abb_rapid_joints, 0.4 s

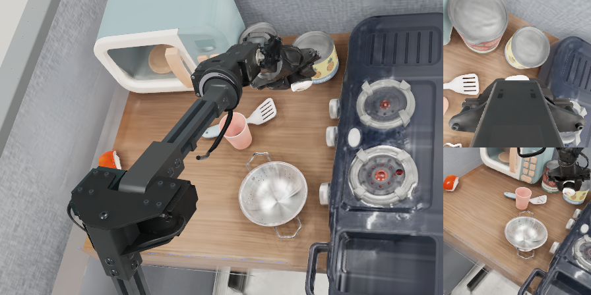R joints -6 26 1 -5 34 -26, 449 -58 79, 43 -14 -89, 33 -90 30, 29. Camera -10 -266 762, 41 36 -83, 19 -93 -31
MoveAbsJ [-6.4,25.8,1.0,-4.6,34.5,-25.8], vmax, fine, tool0;
g_MoveTo 29.3;

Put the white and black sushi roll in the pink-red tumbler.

MoveAbsJ [-5.3,16.7,18.7,0.3,10.6,-21.9], vmax, fine, tool0;
g_MoveTo 18.5;
